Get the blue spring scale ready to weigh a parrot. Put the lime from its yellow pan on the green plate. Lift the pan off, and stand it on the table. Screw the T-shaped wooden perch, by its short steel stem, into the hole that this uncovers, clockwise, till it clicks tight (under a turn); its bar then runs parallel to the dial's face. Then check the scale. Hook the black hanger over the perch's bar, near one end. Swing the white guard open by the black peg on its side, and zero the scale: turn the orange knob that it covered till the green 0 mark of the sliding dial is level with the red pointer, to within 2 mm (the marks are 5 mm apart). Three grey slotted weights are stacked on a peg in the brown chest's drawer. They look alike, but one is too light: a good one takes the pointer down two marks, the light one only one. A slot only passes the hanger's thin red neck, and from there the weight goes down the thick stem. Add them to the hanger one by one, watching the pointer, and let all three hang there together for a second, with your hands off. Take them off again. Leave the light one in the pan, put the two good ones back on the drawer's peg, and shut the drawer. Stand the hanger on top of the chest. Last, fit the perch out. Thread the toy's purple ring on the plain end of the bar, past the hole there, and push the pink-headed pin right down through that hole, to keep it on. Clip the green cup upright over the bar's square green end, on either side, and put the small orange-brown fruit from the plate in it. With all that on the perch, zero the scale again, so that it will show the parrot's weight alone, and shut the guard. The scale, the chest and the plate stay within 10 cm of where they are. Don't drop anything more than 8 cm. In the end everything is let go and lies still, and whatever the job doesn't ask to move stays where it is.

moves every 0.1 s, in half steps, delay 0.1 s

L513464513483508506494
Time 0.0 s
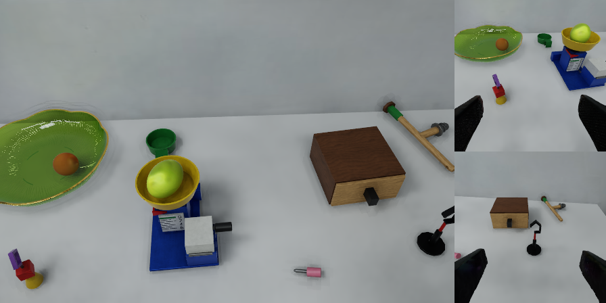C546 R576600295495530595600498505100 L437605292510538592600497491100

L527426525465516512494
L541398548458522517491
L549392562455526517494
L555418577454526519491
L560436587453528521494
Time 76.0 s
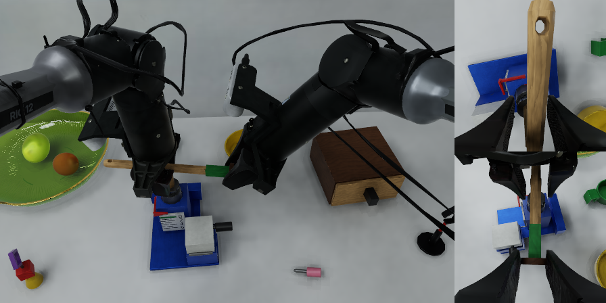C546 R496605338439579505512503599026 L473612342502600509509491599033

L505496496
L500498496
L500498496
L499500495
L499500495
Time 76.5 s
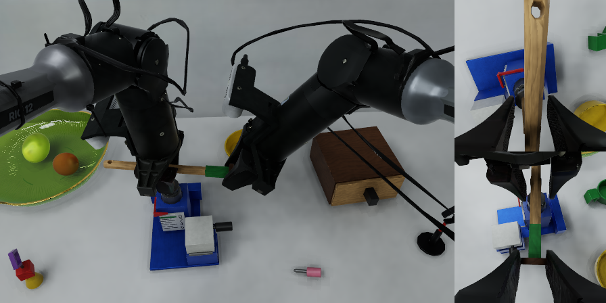C546 R496605338439579505512503599026 L474611342503599510509489599033

L499500495
L499500495
L499500495
L499500495
L499500495
L498500496
L497500498
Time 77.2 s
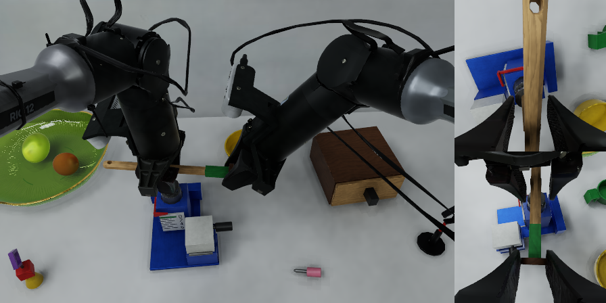C546 R496605338439579505512503599026 L475611342503599511510489599033

hold
L497500498
L497500498
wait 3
L498502499499500502495
L498502499499500502495
L498502499499500502493
L501502498500500500493
L501502498500500500493
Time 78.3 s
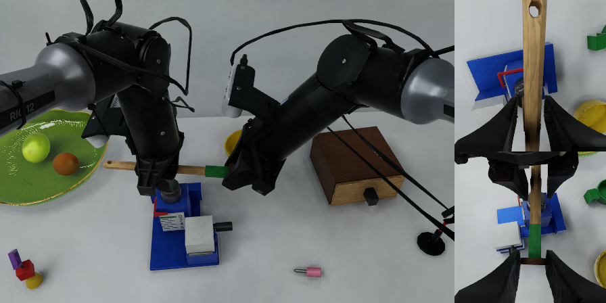C546 R496605338439579505512503599026 L474611342502599511510489599025

L501502498500500500493
L500502500500500500493
L500502500500500500493
L499502502500500500493
L501502503500500500495
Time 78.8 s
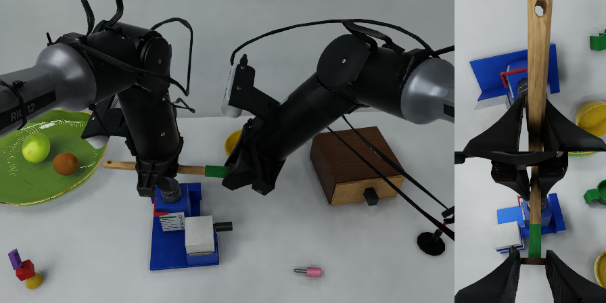C546 R496605338439579505512503599026 L474611341501600509510490599015

L501502503501500498495
R500500500500500500518 L501502503501500498507
R500500500500500500518 L501502503
R524472498498500499512
R552442498498502499500 L500502504
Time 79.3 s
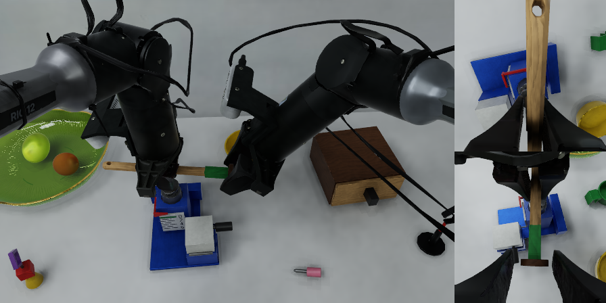C546 R495605337439579505511503599041 L474611341501600509510491599015

R586434493499520495500 L500502504
R608440487500538493500
R625470477497560489505 L499518502496502500500
R636496474497576489505 L500534500489504498500
R643508475499586490505 L501542498487526502500
